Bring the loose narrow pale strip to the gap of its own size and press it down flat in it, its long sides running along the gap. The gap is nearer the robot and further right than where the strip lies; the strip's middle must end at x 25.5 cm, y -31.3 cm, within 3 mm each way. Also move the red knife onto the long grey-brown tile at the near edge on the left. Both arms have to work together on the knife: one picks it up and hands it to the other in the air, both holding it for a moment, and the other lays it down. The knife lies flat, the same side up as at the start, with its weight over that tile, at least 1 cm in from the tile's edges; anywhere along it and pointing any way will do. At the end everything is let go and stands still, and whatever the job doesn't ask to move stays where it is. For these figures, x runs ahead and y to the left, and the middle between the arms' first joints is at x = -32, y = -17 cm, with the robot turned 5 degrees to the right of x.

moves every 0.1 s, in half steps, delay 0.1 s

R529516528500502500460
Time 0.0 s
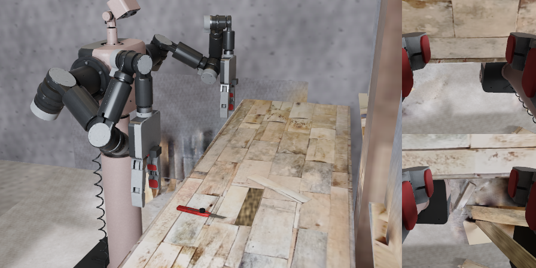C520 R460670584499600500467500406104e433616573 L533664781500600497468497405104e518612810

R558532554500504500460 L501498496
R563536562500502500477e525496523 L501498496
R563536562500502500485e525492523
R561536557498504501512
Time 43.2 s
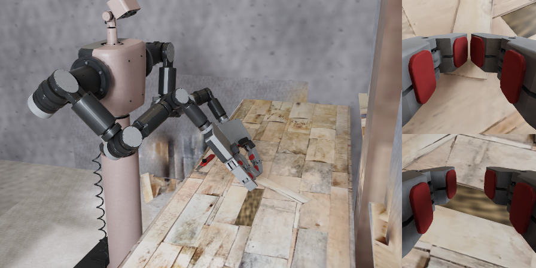C520 R549687640562578499497501400044e444631604 L562707698550570450430500429013e471662786

hold
hold
hold
hold
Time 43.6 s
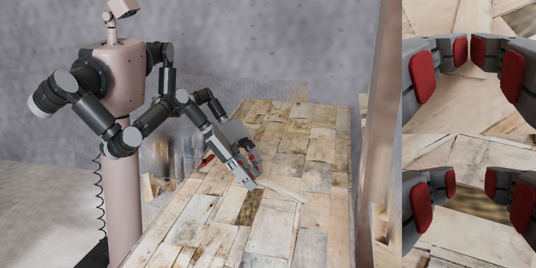C520 R549687640562578499497501400043e444631604 L562707698550570450430500429013e471662786

hold
hold
hold
hold
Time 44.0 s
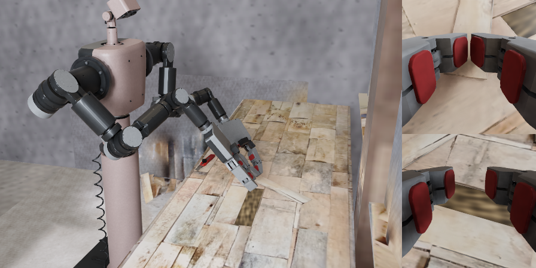C520 R549687640562578499497501400045e444631604 L562707698550570450430500429013e471662786

hold
hold
hold
hold
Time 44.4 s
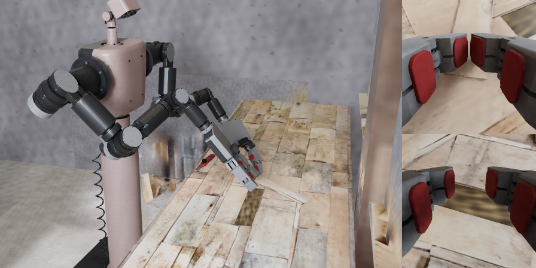C520 R549687640562578499497501400047e444631604 L562707698550570450430500429013e471662786

hold
hold
hold
hold
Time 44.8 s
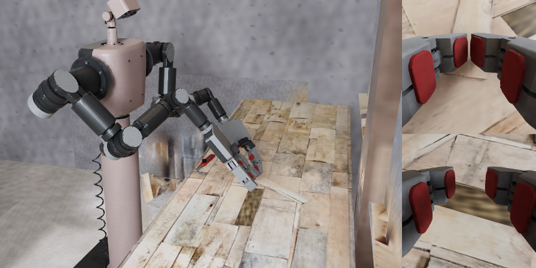C520 R549687640562578499497501400048e444631604 L562707698550570450430500429013e471662786

hold
hold
hold
hold
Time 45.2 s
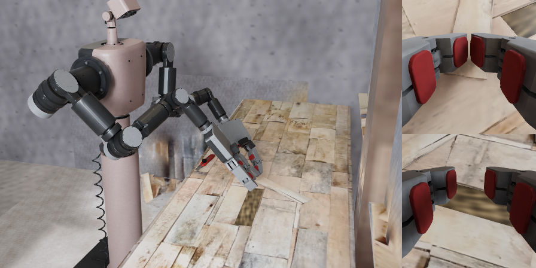C520 R549687640562578499497501400046e444631604 L562707698550570450430500429013e471662786

L499502503
hold
hold
hold
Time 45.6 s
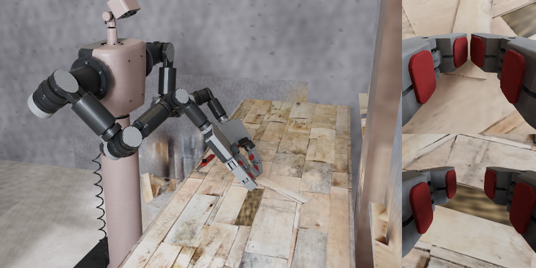C520 R549687640562578499497501400044e444631604 L562707698550570450430500429013e471662786

L498504501
hold
hold
hold
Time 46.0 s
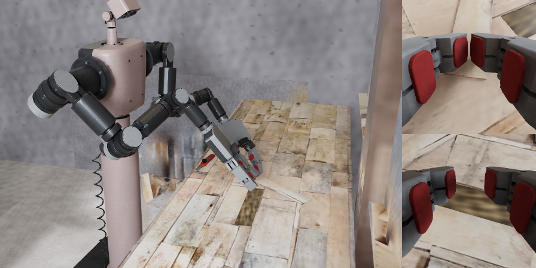C520 R549687640562578499497501400043e444631604 L562707698550570450430500429013e471662786

hold
hold
L499502503
hold
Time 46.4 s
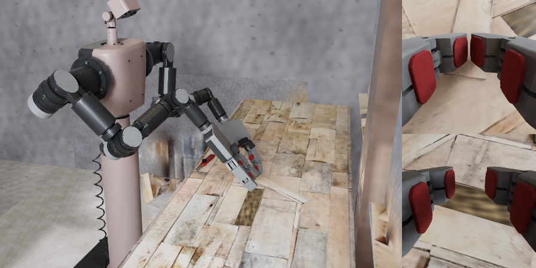C520 R549687640562578499497501400045e444631604 L562707698550570450430500429013e471662786

hold
hold
L498500501
L498498501
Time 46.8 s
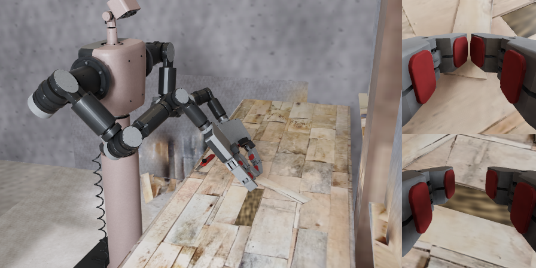C520 R549687640562578499497501400047e444631604 L562706698550570450430500429013e471662786

hold
hold
hold
hold
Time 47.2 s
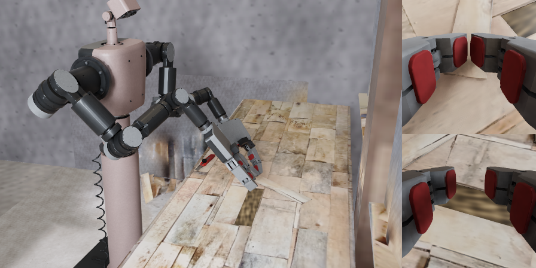C520 R549687640562578499497501400048e444631604 L562706698550571450430500429013e471662786

hold
hold
hold
hold
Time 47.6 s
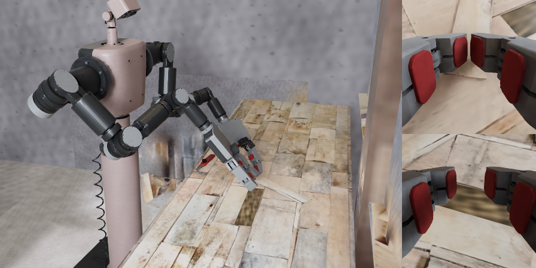C520 R549687640562578499497501400045e444631604 L562706698550571450430500429013e471662786

hold
hold
hold
hold
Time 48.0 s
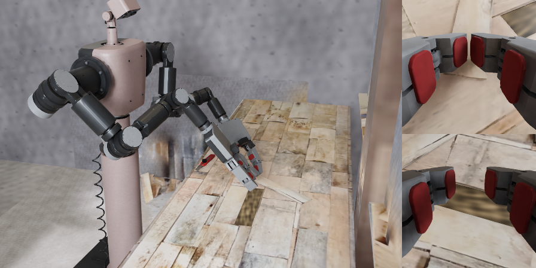C520 R549687640562578499497501400044e444631604 L562706698550571450430500429013e471662786

hold
hold
hold
hold
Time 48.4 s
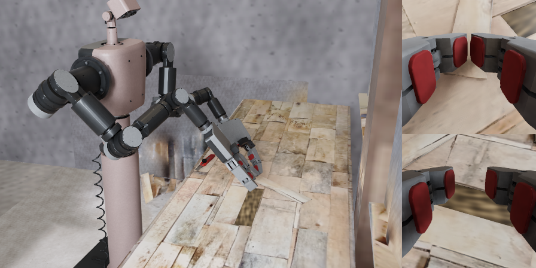C520 R549687640562578499497501400045e444631604 L562706698550571450430500429013e471662786

hold
hold
hold
hold
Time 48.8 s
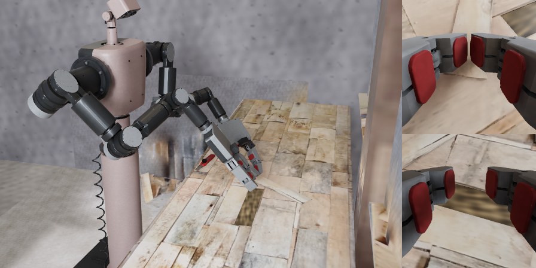C520 R549687640562578499497501400047e444631604 L562706698550571450430500429013e471662786

hold
hold
hold
hold
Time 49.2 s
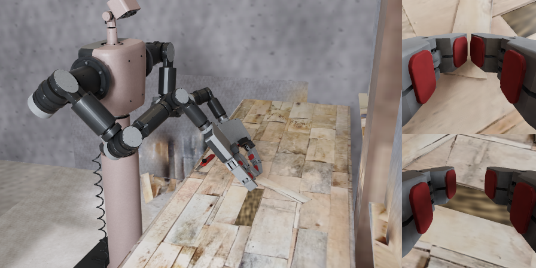C520 R549687640562578499497501400048e444631604 L562706698550571450430500429013e471662786

hold
hold
hold
hold
